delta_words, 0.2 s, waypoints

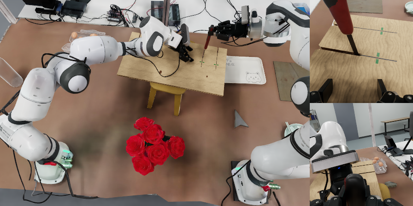R 297 787 793, -94 27 19, 23 14 96, 31. L 221 939 765, 74 68 0, 0 0 -100, 71. Camera 1196, 2 90 44, 100 -2 0

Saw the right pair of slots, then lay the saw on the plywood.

R left 4 up 71 near 26 tipaway 7 ccw 1 tipright 1 close 31 L right 2 down 14 away 1 tipnear 1 cw 1 close 1
